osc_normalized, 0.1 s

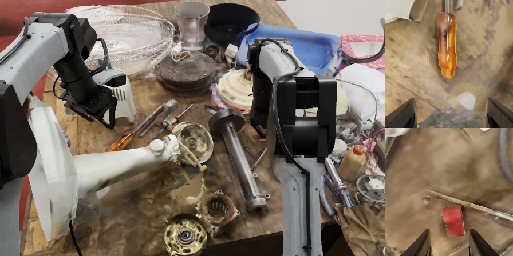R 473 -273 33, -5 -15 -99, -95 30 0, 33. L 433 140 130, 1 -16 -99, -55 -82 12, 60. Camera -99 -53 681, 67 -3 -74, -4 -100 0

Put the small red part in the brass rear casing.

[-0.005, -0.002, -0.012, -0.005, 0.002, 0.007, 0.40, 0.000, 0.000, 0.000, 0.000, 0.000, 0.000, -0.22]
